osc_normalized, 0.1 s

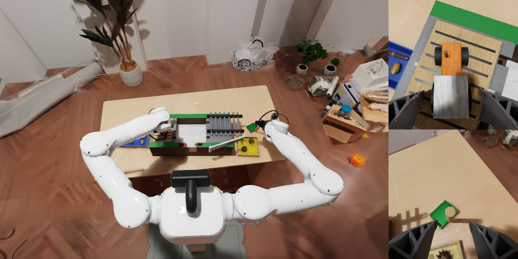R 502 -419 166, 64 -9 -76, -32 -93 -16, 39. L 502 162 165, 36 11 -93, 30 -95 0, 62. Camera -173 -20 1273, 52 0 -86, -4 -100 -2

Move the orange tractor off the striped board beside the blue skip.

[-0.007, 0.002, 0.015, 0.000, 0.000, 0.000, 0.03, 0.006, 0.002, -0.007, 0.000, 0.000, 0.000, -0.48]
